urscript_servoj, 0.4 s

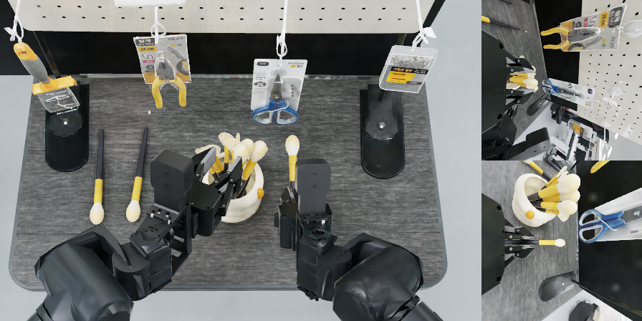R joints -22 -26 50 -91 -64 29 -45, 519 -82 75, 70 11 -70, 10 -99 -5, 12. L joints -12 27 -37 -110 47 29 25, 521 37 209, 83 -39 -39, -37 -92 14, 37. Camera 132 -9 1143, 39 2 -92, 5 -100 0
servoj([-0.3918, -0.4530, 0.8682, -1.5846, -1.1255, 0.5121, -0.7891]) # right
rq_move(226) # right
servoj([-0.2128, 0.4792, -0.6468, -1.9248, 0.8279, 0.5142, 0.4408]) # left
rq_move(168) # left

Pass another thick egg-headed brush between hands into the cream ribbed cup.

servoj([-0.2512, -0.5954, 0.8647, -1.8314, -1.0766, 0.3816, -0.7709]) # right
rq_move(255) # right
servoj([-0.2266, 0.5143, -0.6067, -1.9997, 0.9261, 0.6064, 0.4419]) # left
rq_move(166) # left
